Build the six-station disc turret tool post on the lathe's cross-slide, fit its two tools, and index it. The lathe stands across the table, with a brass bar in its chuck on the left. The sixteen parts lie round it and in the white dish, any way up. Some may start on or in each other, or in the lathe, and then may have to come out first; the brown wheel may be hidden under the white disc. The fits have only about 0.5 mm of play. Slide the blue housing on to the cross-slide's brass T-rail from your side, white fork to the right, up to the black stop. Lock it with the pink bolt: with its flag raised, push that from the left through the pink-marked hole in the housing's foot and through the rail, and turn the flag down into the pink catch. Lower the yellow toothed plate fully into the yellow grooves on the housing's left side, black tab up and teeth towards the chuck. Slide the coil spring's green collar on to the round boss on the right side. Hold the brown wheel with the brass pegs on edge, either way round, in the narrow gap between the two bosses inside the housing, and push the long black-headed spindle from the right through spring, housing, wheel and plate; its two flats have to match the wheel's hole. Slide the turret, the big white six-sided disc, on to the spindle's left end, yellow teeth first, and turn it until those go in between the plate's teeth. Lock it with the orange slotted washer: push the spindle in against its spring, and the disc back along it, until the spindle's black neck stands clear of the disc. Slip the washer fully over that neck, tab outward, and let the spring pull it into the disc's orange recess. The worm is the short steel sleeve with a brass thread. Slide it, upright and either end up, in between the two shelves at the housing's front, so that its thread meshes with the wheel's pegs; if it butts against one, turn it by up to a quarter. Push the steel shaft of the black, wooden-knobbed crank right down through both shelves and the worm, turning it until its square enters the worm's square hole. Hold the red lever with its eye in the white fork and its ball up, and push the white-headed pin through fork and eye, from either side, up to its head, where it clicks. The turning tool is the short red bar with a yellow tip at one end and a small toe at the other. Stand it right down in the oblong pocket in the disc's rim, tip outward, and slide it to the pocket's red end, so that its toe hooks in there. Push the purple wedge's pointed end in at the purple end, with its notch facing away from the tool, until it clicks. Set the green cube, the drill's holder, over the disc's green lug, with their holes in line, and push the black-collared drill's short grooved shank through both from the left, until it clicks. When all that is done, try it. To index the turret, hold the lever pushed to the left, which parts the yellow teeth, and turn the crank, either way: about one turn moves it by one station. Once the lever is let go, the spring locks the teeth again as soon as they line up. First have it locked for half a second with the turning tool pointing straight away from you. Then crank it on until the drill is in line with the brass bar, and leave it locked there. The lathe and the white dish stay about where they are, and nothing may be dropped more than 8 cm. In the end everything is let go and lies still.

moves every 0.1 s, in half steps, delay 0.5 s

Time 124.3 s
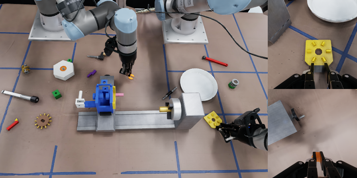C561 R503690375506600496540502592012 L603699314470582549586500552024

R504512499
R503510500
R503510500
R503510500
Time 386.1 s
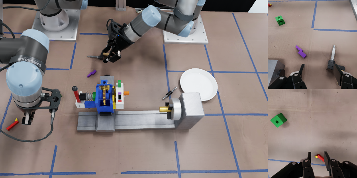C561 R409677319466594507507510401031 L472686397432573492493505600062

R470514500498470494500 L515508536497530502500
R467516500497466492500 L511506527497522502500
R464518500497462492500 L506502518498514501500
R463518501497460492500 L503500508498508501500
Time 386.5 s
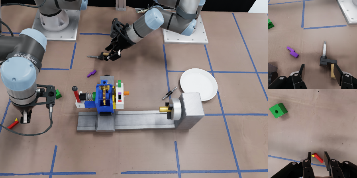C561 R405678319468595501521508403031 L474688402431573500507506600062

R462518499497460492500 L501498504
R463518501497462492500
R464518500497464492500
R468516502498468494500
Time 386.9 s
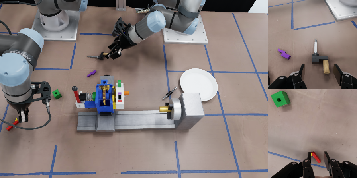C561 R401680319471596496534506406031 L476689406431572507519508598062

R470514500498470494500
R473514501498472494500
R476512501499474496500
R478512501498476497500
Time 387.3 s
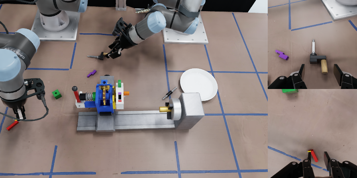C561 R396682318475596490550504413031 L476689407431572508520508598062

R480510500498478497500
R483510501498482497500
R486508501498484497500
R487508503499486496500
